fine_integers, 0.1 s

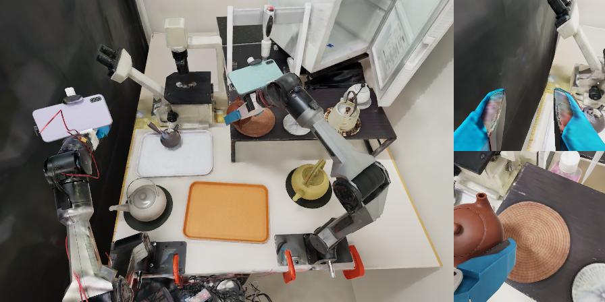R 381 -58 244, 53 23 -82, 41 -91 1, 91. L 317 392 312, 82 28 -50, 31 -95 -2, 56. Camera -182 11 905, 54 -2 -84, -5 -100 -1
38112,-5779,24404,-28198,-6001,-9010,9110,31710,39232,31234,-25401,-3912,-14691,5588

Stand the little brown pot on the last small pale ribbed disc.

38058,-9325,24949,-28423,-5109,-9157,4984,31717,39245,31231,-25408,-3903,-14695,5582
